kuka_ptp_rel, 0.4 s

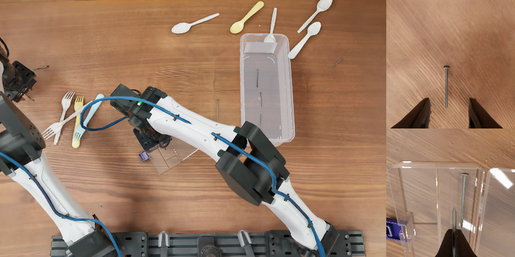R joints 55 137 113 -65 0 22, 276 123 40, 0 1 -100, 52 -86 -1, 2. L joints 29 139 115 -58 -5 -24, 426 515 35, 8 14 -99, 82 -57 -1, 32. Camera 33 31 901, 30 0 -95, -2 -100 -1

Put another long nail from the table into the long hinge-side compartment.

R: PTP_REL {A1 -0.04, A2 0.06, A3 0.07, A4 -0.12, A5 -0.11, A6 -0.19}
R: GRIP(0.0)
L: PTP_REL {A1 0.03, A2 0.83, A3 -1.19, A4 2.05, A5 0.01, A6 0.03}
L: GRIP(31.8)
